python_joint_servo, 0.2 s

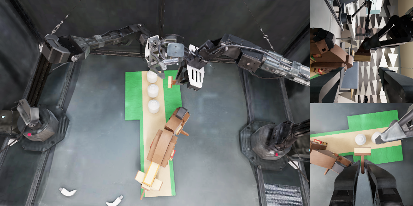R joints -24 -8 8 14 62 -29, 134 -75 249, -1 49 -87, 100 0 -1, 5. L joints 45 42 -23 -85 101 18, 177 -23 234, -86 -50 0, 1 -2 100, 52. Camera -260 -17 867, 44 2 -90, 8 -100 1
right.servo_j([-0.425, -0.136, 0.146, 0.242, 1.086, -0.507])
right.gripper.move(0.005)
left.servo_j([0.777, 0.729, -0.407, -1.479, 1.770, 0.311])
left.gripper.move(0.052)

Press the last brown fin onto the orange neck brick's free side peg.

right.gripper.move(0.000)
left.servo_j([0.749, 0.729, -0.389, -1.491, 1.745, 0.339])
